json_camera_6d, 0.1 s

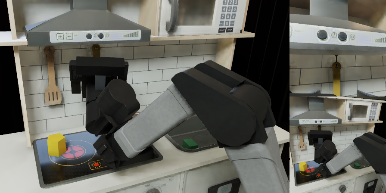R -117 -61 692, -12 -78 62, 98 0 19, 74. Camera 378, 5 -93 -38
{"arm": {"position": [-0.117, -0.061, 0.692], "rotation": [0.151, -0.627, -0.764, 0.981, 0.001, 0.192], "gripper": 0.074}}

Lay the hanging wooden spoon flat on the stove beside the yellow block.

{"arm": {"position": [-0.122, -0.049, 0.702], "rotation": [0.113, -0.640, -0.760, 0.983, -0.036, 0.177], "gripper": 0.074}}
